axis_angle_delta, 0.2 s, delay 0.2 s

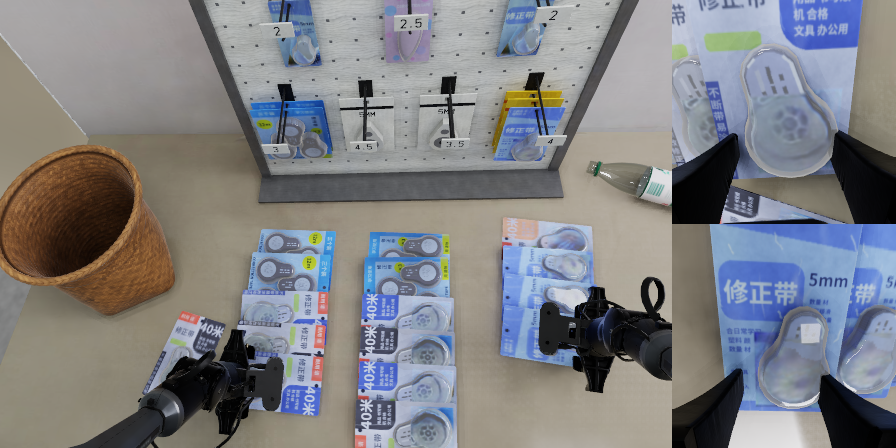R 273 -309 26, 22 -2 -97, 97 -11 22, 56. L 177 269 30, 23 -2 -97, -97 3 -23, 69. Camera 4 -2 927, 48 13 -87, 8 -99 -11

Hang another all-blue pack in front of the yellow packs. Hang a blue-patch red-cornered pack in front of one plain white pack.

right position: 1.0 0.5 4.2; rotation: 0.14 -0.93 -0.34 11.6; gripper: 1.5
left position: 1.1 -1.3 4.4; rotation: -0.48 -0.80 0.37 15.8; gripper: 2.7
